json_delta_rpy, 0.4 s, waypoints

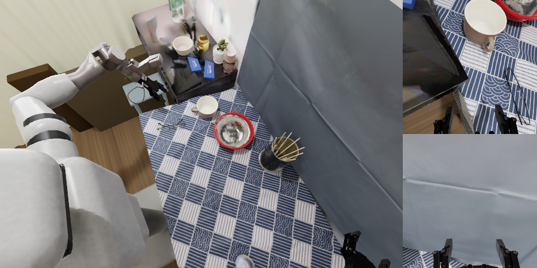R 584 -364 299, 94 12 -31, 15 -99 7, 69. L 332 459 86, 49 -45 -75, -44 -87 23, 66. Camera 245 -99 849, 19 35 -92, 89 -46 0

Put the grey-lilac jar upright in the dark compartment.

{"right": {"position": {"x": -0.1, "y": 0.3, "z": -0.2}, "rotation": {"roll": -0.1, "pitch": 0.0, "yaw": 0.0}, "grip": 1.00}, "left": {"position": {"x": -9.3, "y": -157.7, "z": 31.1}, "rotation": {"roll": -8.0, "pitch": 8.3, "yaw": -20.1}}}
